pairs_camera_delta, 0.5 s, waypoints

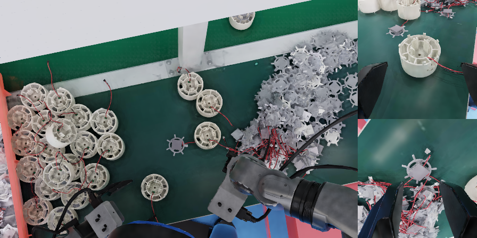R 122 101 872, 7 9 99, -86 -49 10, 37. L -77 158 859, 76 -45 46, 58 80 -17, 78. Camera 917, 0 -20 -98

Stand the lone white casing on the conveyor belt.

R: position x=+0 y=+3 z=+5 rotation rx=-0.1 ry=+0.2 rz=-0.4 grip=+1 | L: position x=+0 y=+0 z=+0 grip=-1
